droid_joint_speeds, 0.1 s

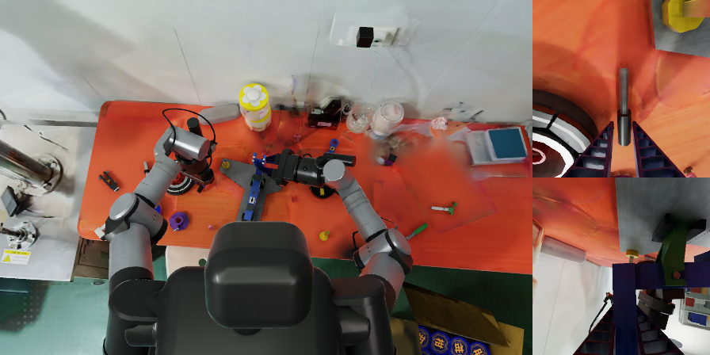R joints -35 -32 30 -69 -106 46 -5, 459 -19 104, 32 81 -49, -95 26 -20, 20. L joints -58 29 -41 -51 56 87 91, 417 190 19, -11 -3 -99, -46 -89 7, 22. Camera 41 -34 1244, 31 0 -95, -1 -100 0

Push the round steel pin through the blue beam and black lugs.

[0.00, 0.00, 0.00, 0.00, 0.00, 0.00, 0.00, 1.00, 0.00, 0.00, 0.00, 0.00, 0.00, 0.00, 0.00, 0.79]
